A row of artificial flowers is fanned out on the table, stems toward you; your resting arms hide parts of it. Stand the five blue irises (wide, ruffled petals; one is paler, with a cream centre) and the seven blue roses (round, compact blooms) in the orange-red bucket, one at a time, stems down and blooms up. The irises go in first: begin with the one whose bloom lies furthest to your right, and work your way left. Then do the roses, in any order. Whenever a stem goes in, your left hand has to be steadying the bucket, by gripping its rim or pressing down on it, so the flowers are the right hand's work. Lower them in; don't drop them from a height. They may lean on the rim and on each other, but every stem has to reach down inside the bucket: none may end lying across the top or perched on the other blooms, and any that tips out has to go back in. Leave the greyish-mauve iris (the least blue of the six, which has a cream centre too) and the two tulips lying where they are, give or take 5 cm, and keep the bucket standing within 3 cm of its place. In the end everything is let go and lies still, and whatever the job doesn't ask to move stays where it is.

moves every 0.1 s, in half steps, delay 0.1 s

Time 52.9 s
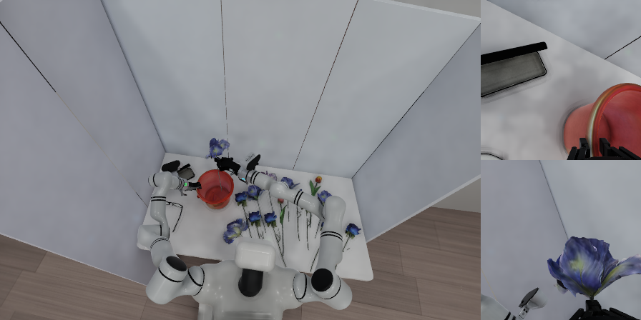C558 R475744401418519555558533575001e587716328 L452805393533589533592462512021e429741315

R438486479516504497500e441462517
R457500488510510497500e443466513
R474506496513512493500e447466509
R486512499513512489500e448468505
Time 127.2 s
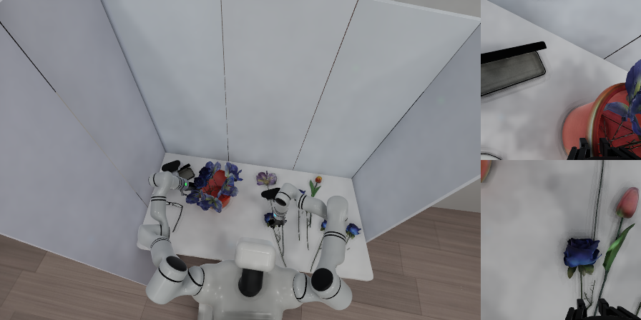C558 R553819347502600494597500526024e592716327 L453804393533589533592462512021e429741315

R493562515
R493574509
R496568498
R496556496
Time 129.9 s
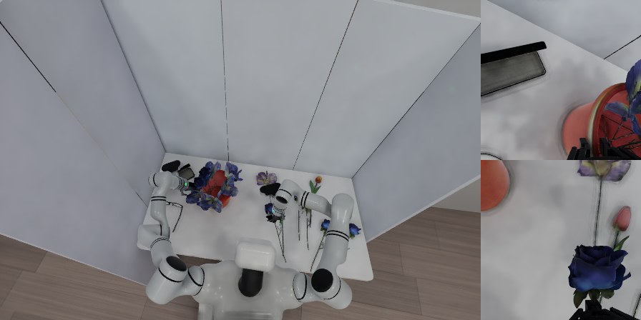C558 R548806351498600503597501526002e594707327 L453804393533589533592462512021e429741315

R432400568548494516498
R436402572547494514498
R443402577547494514498
R445400577547494514498
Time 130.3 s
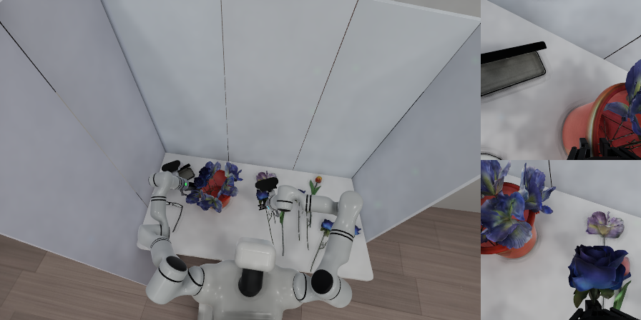C558 R535787364487593534596503529002e596698326 L453804393533589533592462512021e429741315

R455396578547496514498
R456396576547496514498
R461394578547496514498
R461394578547496514498
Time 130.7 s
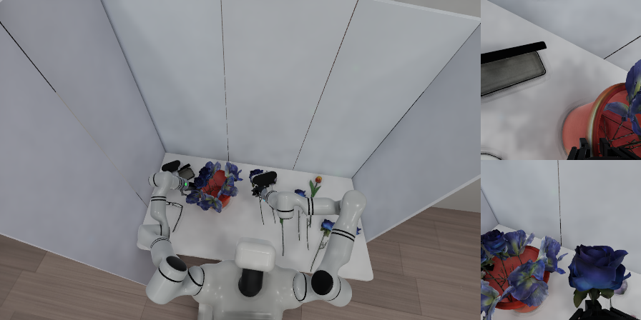C558 R526766380477575562595502532002e596694326 L453804393533589533592462512021e429741315

R462394576548500516498
R460396572548500518498
R451404564546498518498
R449410563546500518498
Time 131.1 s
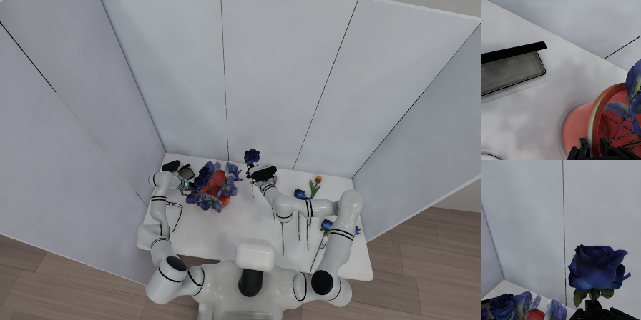C558 R517743396470546584594502533002e594696327 L453804393533589533592462512021e429741315

R432430550540500519498
R417448537536500519498e428550520
R397484511525498516498
R383510492517498515498
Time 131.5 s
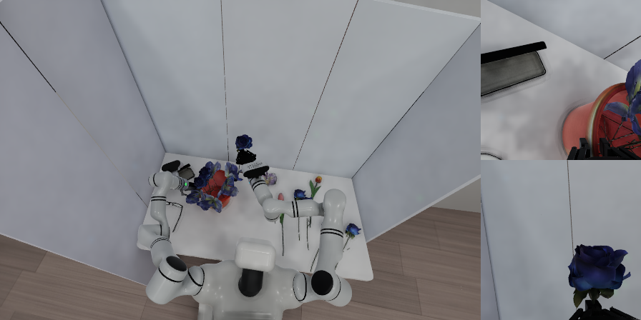C558 R505730407467516593595506532002e583706330 L453804393533589533592462512021e429741315

R387544474507496511498
R396564461503496506498
R422574457
R436576451498496502498
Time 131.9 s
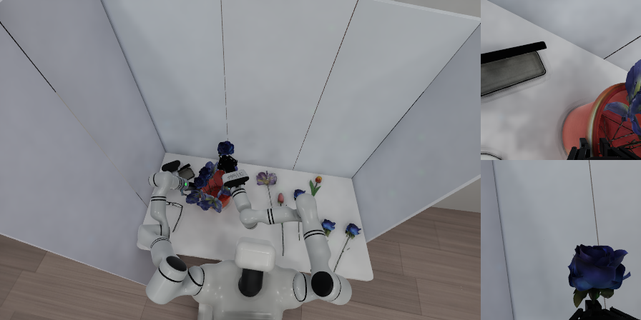C558 R485738403466508594594510533002e565717330 L453804393533589533592462512021e429741315

R460580453492494497498
R472586452485490487498
R480586456482488483498
R480584454482488483498
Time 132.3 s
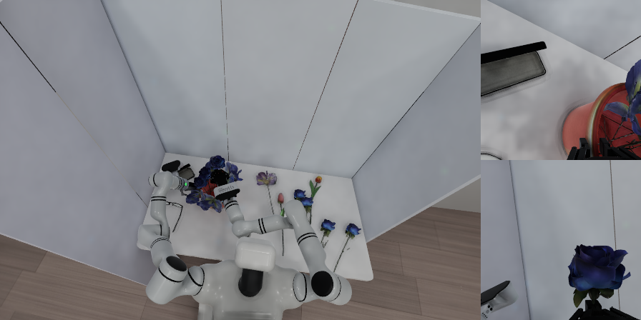C558 R477754394462516591593508537002e558724327 L453804393533589533592462512021e429741315

R480584456482488483498
R480582454481486484498e492502497
R482578457483488485498
R480570460485488485498
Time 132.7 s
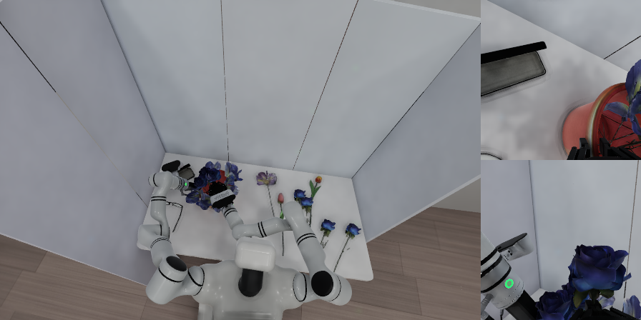C558 R474770386458532585590502544002e557726326 L453804393533589533592462512021e429741315

R483562463487490489498
R485550469489492491498
R488540477491494493498
R488534479492494495498
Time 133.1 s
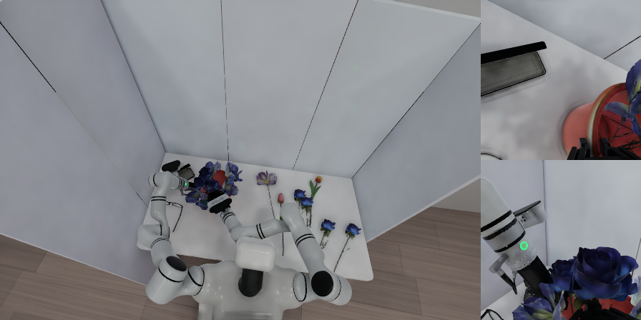C558 R472781380456542580587498549002e555727325 L453804393533589533592462512021e429741315

R491520485494496497498
R493508489
R493502493
R493502493
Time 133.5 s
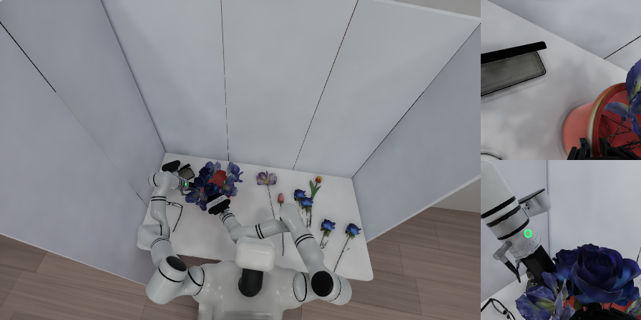C558 R471785378456545578587497550002e555727325 L453804393533589533592462512021e429741315

R494502495
R494502495
R495502494
R498502496
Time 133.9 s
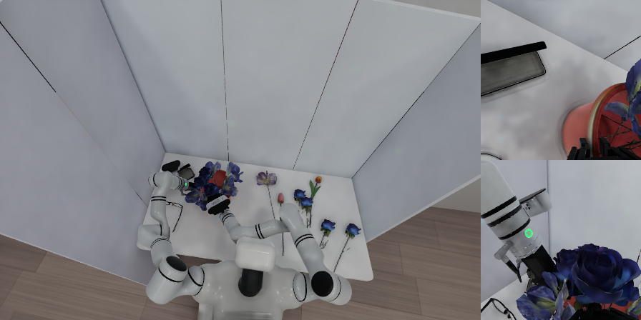C558 R471785378456545578586497550002e554727325 L453804393533589533592462512021e429741315

R498500496
hold
hold
hold
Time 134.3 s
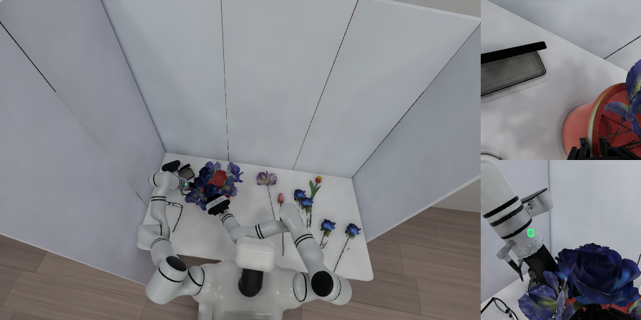C558 R470785378456545577586498551002e554727325 L453804393533589533592462512021e429741315

hold
R500500500500500500529
R502500500500500500529
R504500500502500500522
R508498501502502500505
